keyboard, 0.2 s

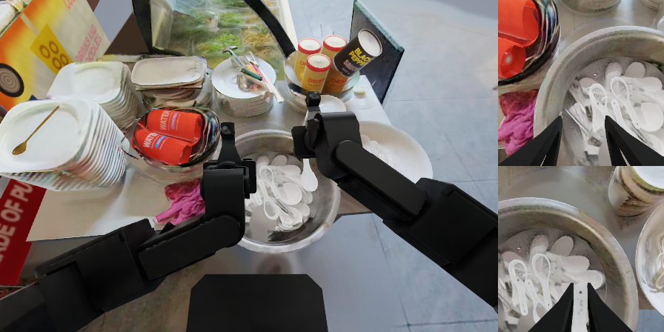R 139 462 318, -5 92 39, 100 2 8, 14. L -40 455 250, -1 79 61, 100 -1 3, 45. Base. Camera 638, 0 87 50, 100 1 0

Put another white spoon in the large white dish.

R> d48 f1 w11 e4 x14 L> d37 f18 s11 q5 B 0 0 -0.1
